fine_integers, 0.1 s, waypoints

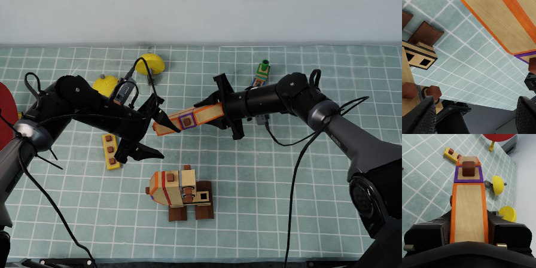R 358 -5 143, 15 79 -60, 73 32 60, 31. L 267 73 192, -2 -65 -76, 73 -53 43, 56. Camera -7 -3 852, 40 0 -92, 1 -100 0
35815,-468,14283,-11444,-23534,-12588,3119,26732,7332,19188,22780,9684,-3864,5560

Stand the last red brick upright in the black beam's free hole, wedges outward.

34799,-697,14326,-8307,-26419,-12923,0,26283,7504,18552,22929,9677,-4146,5566
